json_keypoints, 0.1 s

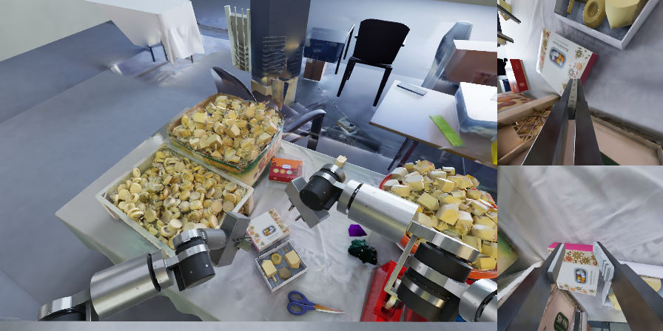R 508 -156 76, 19 16 -97, -83 -50 -25, 33. L 419 7 73, 38 -46 -80, -71 41 -57, 0. Base. Camera 80 -1 812, 67 1 -75, 0 -100 -1
{"right": {"points": [484.2, -175.5, 192.5, 529.8, -142.9, 83.1, 485.5, -169.4, 69.7]}, "left": {"points": [373.4, 62.5, 169.5, 411.6, 11.3, 67.4, 425.8, 3.2, 78.8]}, "base": [0.0, 0.0, 0.000]}

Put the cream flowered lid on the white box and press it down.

{"right": {"points": [484.4, -175.5, 192.5, 529.6, -143.0, 83.0, 485.8, -169.2, 69.9]}, "left": {"points": [373.3, 62.4, 169.5, 411.6, 11.4, 67.4, 425.8, 3.2, 78.8]}, "base": [-0.1, 0.1, 0.000]}
